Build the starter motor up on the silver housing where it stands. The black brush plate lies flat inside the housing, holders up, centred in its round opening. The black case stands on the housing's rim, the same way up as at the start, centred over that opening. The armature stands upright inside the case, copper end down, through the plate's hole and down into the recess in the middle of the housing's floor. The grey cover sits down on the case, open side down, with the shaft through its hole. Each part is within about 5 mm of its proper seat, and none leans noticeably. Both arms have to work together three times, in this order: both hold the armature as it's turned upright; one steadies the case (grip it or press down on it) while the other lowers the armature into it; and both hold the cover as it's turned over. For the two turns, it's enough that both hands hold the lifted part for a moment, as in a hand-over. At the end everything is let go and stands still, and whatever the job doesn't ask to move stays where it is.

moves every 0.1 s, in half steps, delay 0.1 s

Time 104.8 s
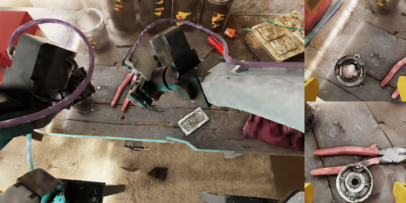C567 R487616314435569532545500589079 L446598302478576561593496538077

R511528493493500494500 L483486508505490510500
R511528493493500494500 L483486508505490510500
R510526495493500494500 L483486508505490510500
R508524494493500494500 L483486508505490510500
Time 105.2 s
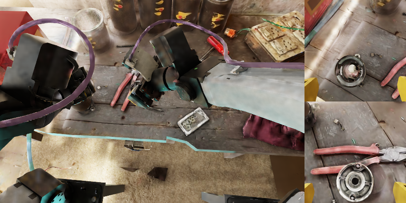C567 R487617313436569532545500589079 L446598302478576561592496538077

R507524496493500494500 L483486508505490510500
R507524496493500494500 L483486508505490510500
R507524496493500494500 L486488506505492510500
R507524496493500494500 L488490505504494507500
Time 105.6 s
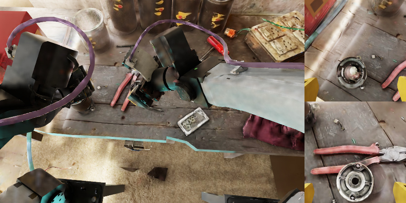C567 R487617313436569532545500589079 L446597302476575562592497540077

R507524496493500494500 L493494502502496507500
R507522496493500494500 L496496501
R507514496495500494500
R506508495
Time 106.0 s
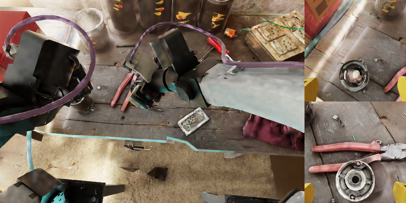C567 R487619313436571531545501590079 L445596303473574562591499541077

R505504497
R505504497
R500508500
R495512503
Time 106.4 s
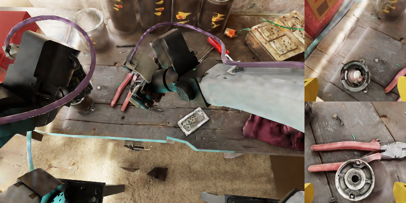C567 R487619313437571531544500590079 L444596303472573562591499542077

R487522509
R480526513
R476528518
R473522521505500506500
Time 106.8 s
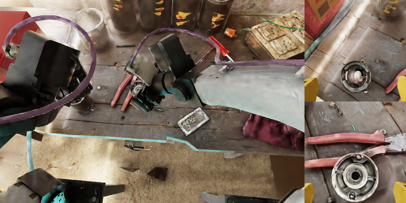C567 R488626313439574528545502589079 L444596303472573562591500542077

R475514522507500506500
R475510520508500509500
R476500516508500507500
R480496513507500506500
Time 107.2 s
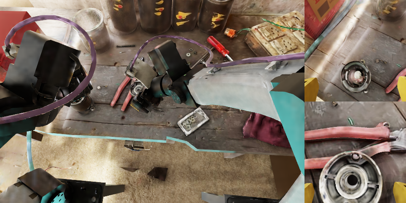C567 R487632315440574529545502589079 L444596303472573562591500542077

R483492509505500506500
R484490506505500506500
R484490504
R486490504
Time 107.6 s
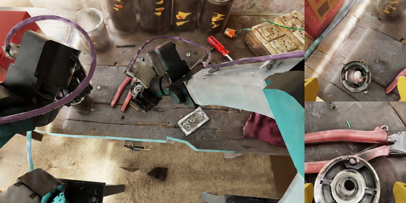C567 R486632316439573530545501589079 L444596303472573562591500542077

R487492502
R487494500
R487494500
R487494500
R487494500
R487494500
R488494499
R490494499
R490496499
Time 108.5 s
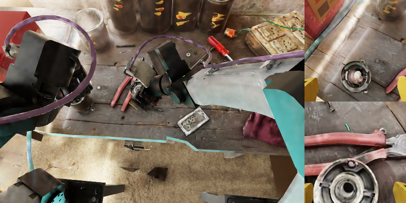C567 R486632316438573531545500589079 L444596303472573562591500542077

R490496499
R490496499
R490496499
R490496499
R490496499
R490496499
R490496499
R492496500
R492496500
R492496500
R494496500
R494496500
R495496503
R495496503
R496496501499502502493 L500492500499500496500
R496496501499502502493 L500482500500500494500
